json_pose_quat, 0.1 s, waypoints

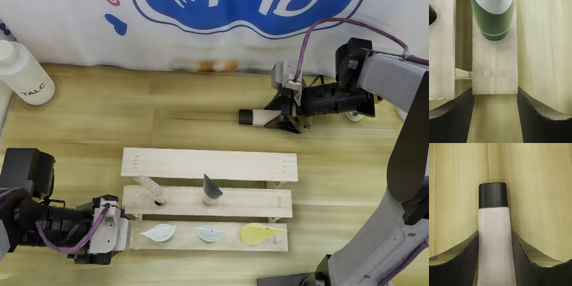R 349 -195 19, 15 82 -55, 98 -19 -1, 36. L 137 105 41, -11 -79 -61, -99 13 2, 48. Camera 89 -10 658, 31 -10 -95, -10 -99 7
{"right": {"position": [0.349, -0.195, 0.019], "rotation": [0.307, -0.679, -0.558, -0.364], "gripper": 0.036}, "left": {"position": [0.137, 0.105, 0.041], "rotation": [0.338, 0.594, -0.670, 0.288], "gripper": 0.048}}

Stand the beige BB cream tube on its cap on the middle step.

{"right": {"position": [0.347, -0.196, 0.038], "rotation": [0.306, -0.679, -0.563, -0.359], "gripper": 0.025}, "left": {"position": [0.138, 0.106, 0.041], "rotation": [0.339, 0.594, -0.671, 0.287], "gripper": 0.036}}
